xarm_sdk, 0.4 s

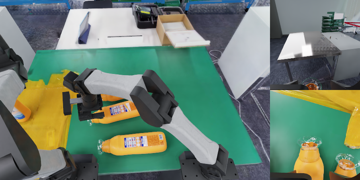R 268 169 79, 4 17 -98, 97 24 8, 74. L 285 536 347, 24 97 -9, 97 -24 1, 74. Camera -92 30 736, 58 -3 -81, -3 -100 1
right.set_servo_cartesian([267.9, 169.0, 78.8, 175.2, -8.8, 104.6])
right.set_gripper_position(850)
left.set_servo_cartesian([284.6, 535.8, 347.3, 174.0, -84.6, 82.2])
left.set_gripper_position(846)

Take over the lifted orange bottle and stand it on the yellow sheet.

right.set_servo_cartesian([264.1, 167.4, 83.0, 175.8, -9.5, 104.4])
left.set_servo_cartesian([285.1, 536.1, 349.6, 171.3, -84.7, 85.0])
left.set_gripper_position(850)
